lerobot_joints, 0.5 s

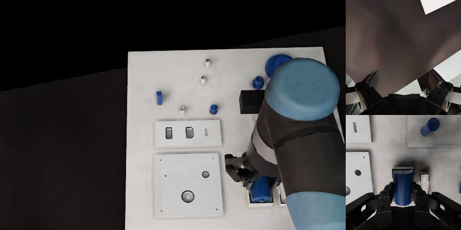R joints -191 -87 135 -139 -90 6, 403 -189 47, 0 0 -100, -29 -96 0, 31. L joints -205 -117 115 -88 -91 17, 323 246 308, -1 -2 -100, -66 -75 2, 85. Camera 186 35 789, 45 -15 -88, -32 -95 0
{"right_j1.pos": -190.6, "right_j2.pos": -86.6, "right_j3.pos": 135.2, "right_j4.pos": -138.7, "right_j5.pos": -90.0, "right_j6.pos": 6.3, "right_grip.pos": 36, "left_j1.pos": -204.5, "left_j2.pos": -117.3, "left_j3.pos": 115.3, "left_j4.pos": -88.0, "left_j5.pos": -91.0, "left_j6.pos": 16.9, "left_grip.pos": 100}

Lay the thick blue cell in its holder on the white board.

{"right_j1.pos": -190.6, "right_j2.pos": -85.8, "right_j3.pos": 135.5, "right_j4.pos": -139.7, "right_j5.pos": -90.0, "right_j6.pos": 6.4, "right_grip.pos": 0, "left_j1.pos": -204.5, "left_j2.pos": -117.3, "left_j3.pos": 115.3, "left_j4.pos": -88.0, "left_j5.pos": -91.0, "left_j6.pos": 16.9, "left_grip.pos": 100}
